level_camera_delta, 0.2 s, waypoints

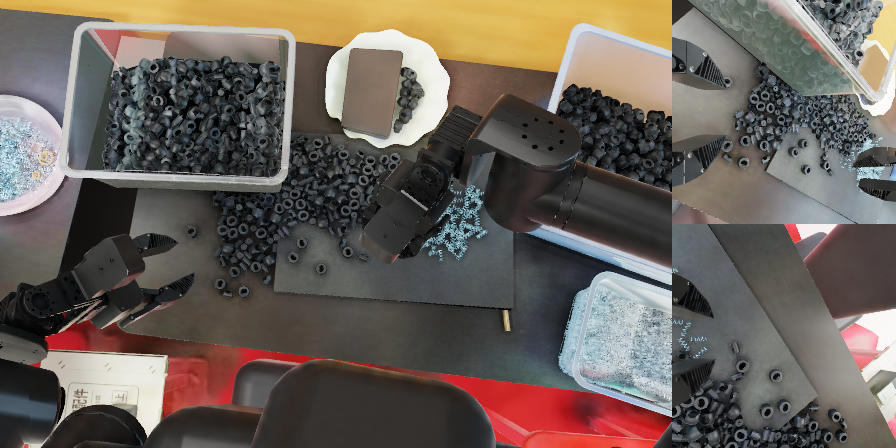R 72 953 141, -22 93 -30, -80 0 60, 40. L -218 929 103, 53 78 34, 49 4 -87, 45. Camera 1007, 0 99 17, 100 0 0

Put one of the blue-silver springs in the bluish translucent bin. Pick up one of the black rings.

R500500500500501500501 L514503495499504502499
